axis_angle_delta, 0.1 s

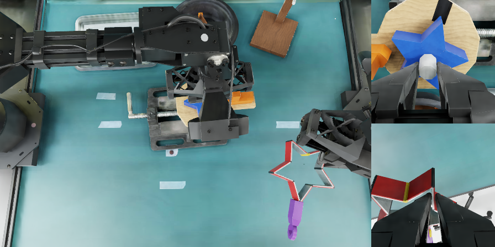R -98 -216 230, -16 8 -98, -37 -93 -1, 3. L 44 -29 141, 0 1 -100, -9 100 1, 18. Camera -139 0 674, 23 2 -97, 0 -100 -2

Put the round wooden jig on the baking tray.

right position: 0.0 0.0 0.0; rotation: -0.56 -0.09 -0.82 0.1; gripper: 0.0
left position: 1.2 1.6 1.4; rotation: 0.21 -0.01 0.98 1.4; gripper: 0.0
